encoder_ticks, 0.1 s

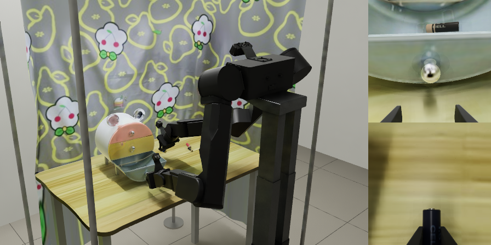R joints -38 -8 53 -51 -34 -44 44, 555 38 56, 57 1 -82, 2 -100 0, 13. L joints -19 -24 -11 97 20 4 -7, 342 259 51, 90 -14 -41, -15 -99 -1, 41. Camera -940 1160 878, 72 -61 -34, -65 -76 0
1614,1953,2655,1471,1666,1552,2549,13,1830,1772,1923,3149,2278,2099,1968,41

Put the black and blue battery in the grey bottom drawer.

1617,1956,2657,1463,1667,1552,2550,0,1830,1772,1923,3149,2278,2099,1968,42
